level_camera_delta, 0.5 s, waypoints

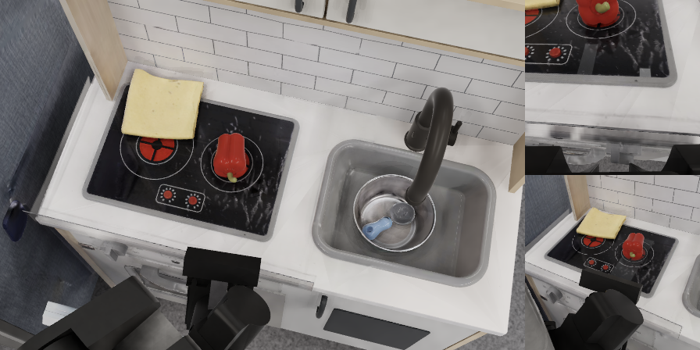R -59 933 196, 7 64 76, 99 6 -14, 33. Camera 937, 0 93 38, 100 0 0

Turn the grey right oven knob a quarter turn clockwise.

R502499505501500499499
